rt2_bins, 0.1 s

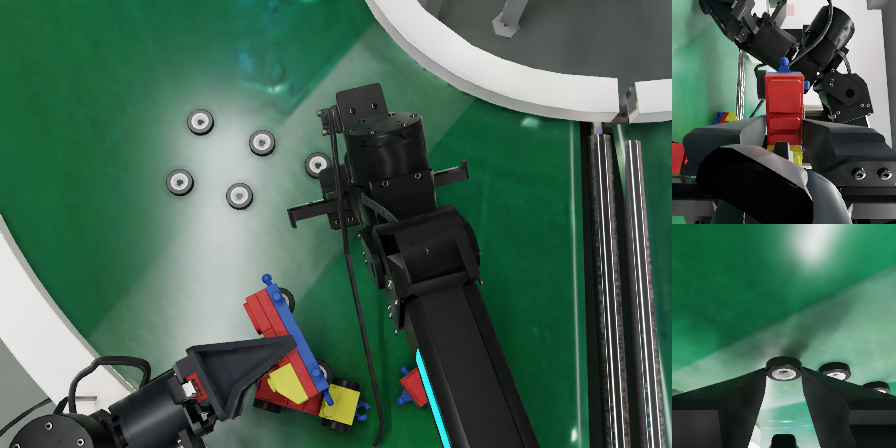R 565 48 22, 49 26 -83, -47 88 0, 27. L 367 76 133, 68 -73 -1, 0 -1 100, 31. Camera 328 19 750, 24 6 -97, 24 -97 0

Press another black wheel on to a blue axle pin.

0 121 131 144 128 128 135 212 128 128 128 128 128 128 203
